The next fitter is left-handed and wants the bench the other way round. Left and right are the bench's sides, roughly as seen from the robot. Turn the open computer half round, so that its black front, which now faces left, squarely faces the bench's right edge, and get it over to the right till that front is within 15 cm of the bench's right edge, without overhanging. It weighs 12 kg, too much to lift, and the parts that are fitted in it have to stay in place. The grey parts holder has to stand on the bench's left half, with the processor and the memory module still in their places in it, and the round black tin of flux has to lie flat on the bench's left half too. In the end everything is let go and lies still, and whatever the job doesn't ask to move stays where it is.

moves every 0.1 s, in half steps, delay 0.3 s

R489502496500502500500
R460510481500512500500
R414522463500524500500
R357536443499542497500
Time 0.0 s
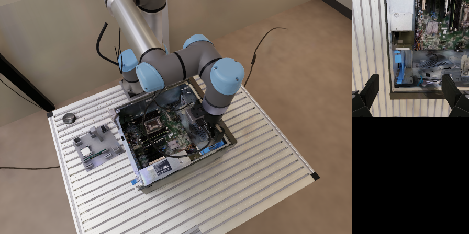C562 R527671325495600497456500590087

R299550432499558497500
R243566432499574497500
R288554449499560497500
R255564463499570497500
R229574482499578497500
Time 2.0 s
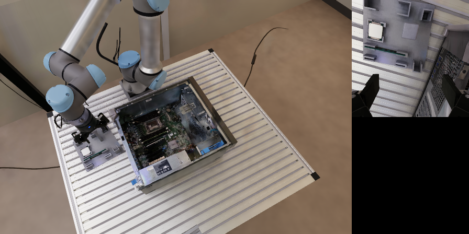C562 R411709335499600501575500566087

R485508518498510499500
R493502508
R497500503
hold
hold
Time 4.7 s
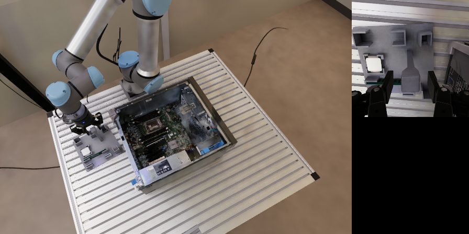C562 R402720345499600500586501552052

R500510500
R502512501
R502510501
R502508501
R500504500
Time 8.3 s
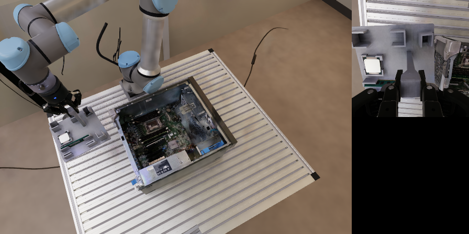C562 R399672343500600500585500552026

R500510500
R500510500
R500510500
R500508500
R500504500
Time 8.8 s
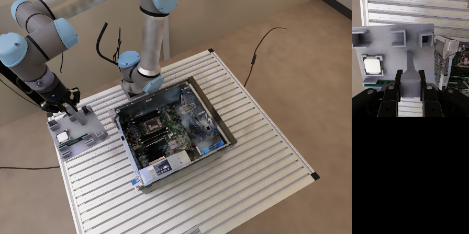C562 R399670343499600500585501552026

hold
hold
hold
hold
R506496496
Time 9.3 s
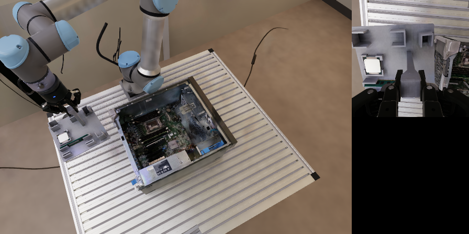C562 R399671343499600500585501552026

R524490488500494500490
R551478472500490500490
R587466458500482500490
R628454446500474500490
R666442439500466500490
R707430440500460500490
R743420447500454500490
R696436463500464500490
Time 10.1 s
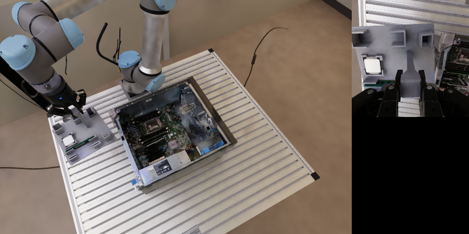C562 R409667339499600500582501558026

R717430480500462500490
R740426499500458500490
R695440506500466500490
R726432526500460500490
R746426551500456500490
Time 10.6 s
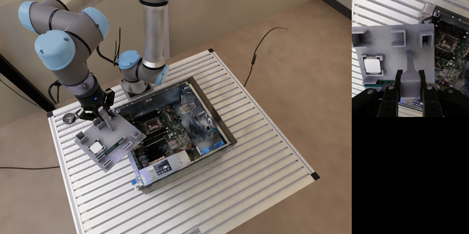C562 R440657331499600500568501573026

R698440547500464500490
R720432575500460500490
R729428602500458500490
R683442587500466500490
R693436612500462500490
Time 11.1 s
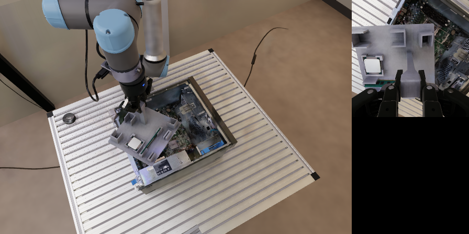C562 R474647335499600499552501586026

R691436633500460500490
R693432657500458500490
R650446630500466500490
R636448637500466500490
R620452635502470501490
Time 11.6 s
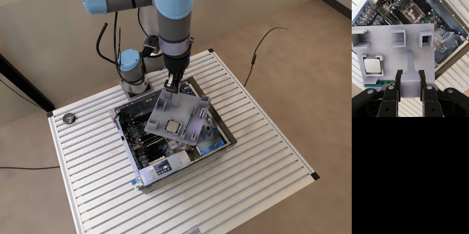C562 R504637350499600499534501594026

R607454635502470501490
R591460622502474501490
R566470596500480500490
R542480565500488500490
R524488537500492500490
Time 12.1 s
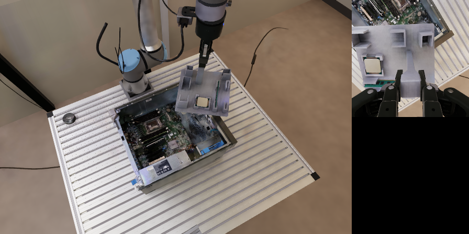C562 R525629371499600499517501599026

R514494520
R507498509
R504500506
hold
hold
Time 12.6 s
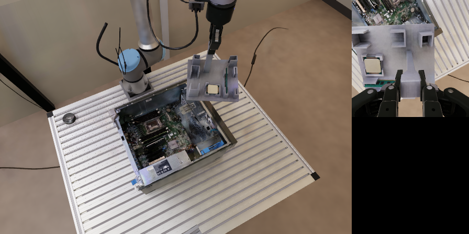C562 R531626380499600500510501600026

R509508505
R531534520500494500490
R563574548500486500490
R597624584500478500490
R624674630500470500490
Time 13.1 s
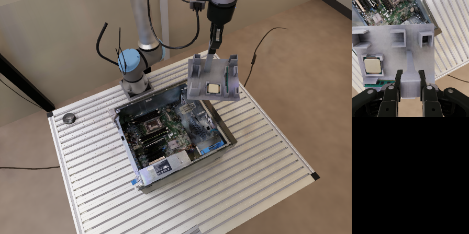C562 R532626381499600500509500600026

R602648616500474500490
R607682658500468500490
R598714704500464500490
R573678673500470500490
R556710718500464500490
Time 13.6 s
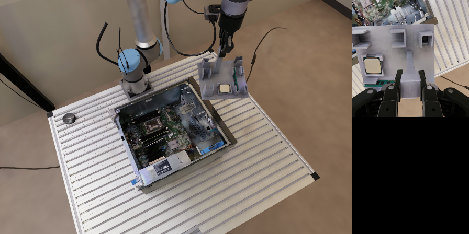C562 R547646396499600500497500600026

R531658666500474500490
R511690707500468500490
R502644659500476500490
R475676700500470500490
R474634653500478500490
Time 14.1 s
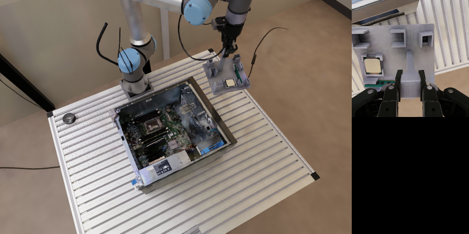C562 R557672422499600499481500598026

R447662685500472500490
R421674697500470500490
R429640659500476500490
R411640656500474500490
R409622632500478500490
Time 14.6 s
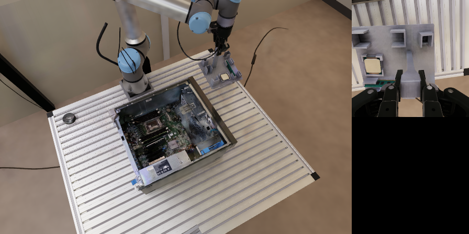C562 R554695449500600499467500595026

R419600606500482500490
R440570573500488500490
R462544543500492500490
R479524522
R490512509
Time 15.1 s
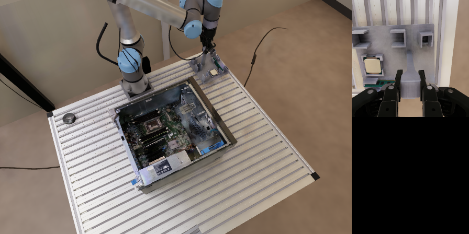C562 R542715472500600499456500590026

R494506504
R497504501
hold
hold
R501502498
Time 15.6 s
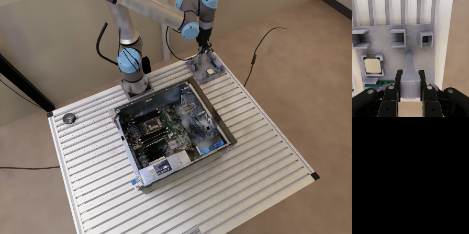C562 R539719476500600499453500588026

R501504498
R501504498
R501506498
R501504498
R501506498
R501506498
R501506498
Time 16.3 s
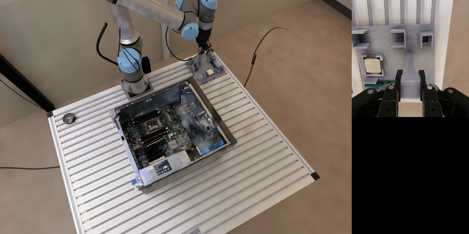C562 R538720476500600499453500588026

R501506498
R501506498
R501506498
R501506498
R501504498
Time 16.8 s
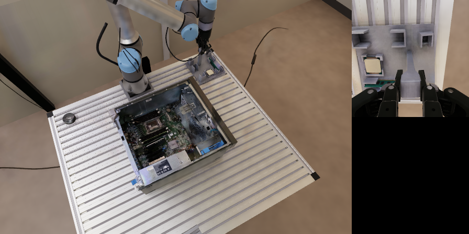C562 R538721476500600499453500588026

R501506498
R500506500
R500508500
R500500500
hold
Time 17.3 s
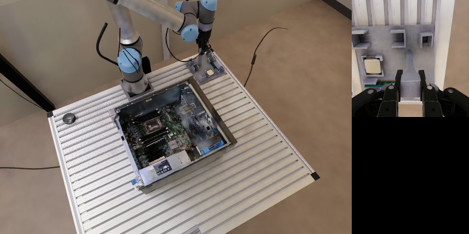C562 R539722476500600499453501588026

R498498499
R498496499
R498494499
R498492499
R500490500
R503490499
R503492499501500498522
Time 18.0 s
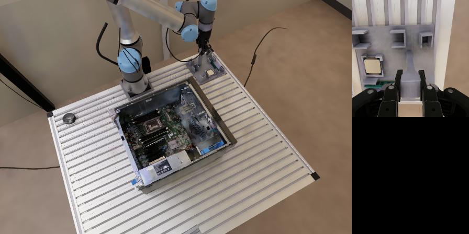C562 R539722476500600499453501588026

R503492499501500498522
R503494499501500498522
R503496499501500498522
R501496498500500500520
R500498500
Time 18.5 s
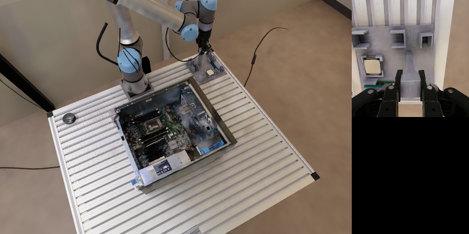C562 R538721476500600499453500588027

hold
hold
hold
hold
hold
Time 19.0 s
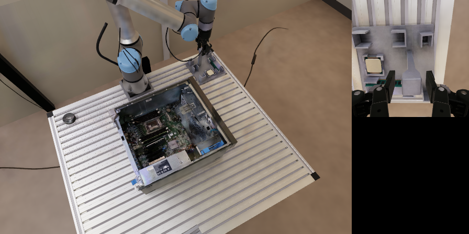C562 R539721476500600500453500588048

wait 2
R500460500500500500522
R500418500500500500522
R505400482500500500539
R509394465501500498539
R511400449501500498527
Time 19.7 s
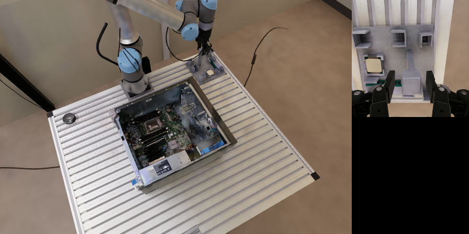C562 R539719476500600499453500588048

R515406439501500498517
R510430450500500500506
R507452464
R504472478
R502486488
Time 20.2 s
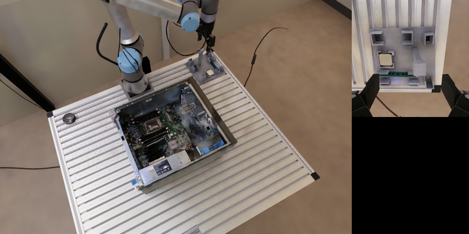C562 R540705471500600500453500588087

R502492494
R501496496
hold
hold
hold
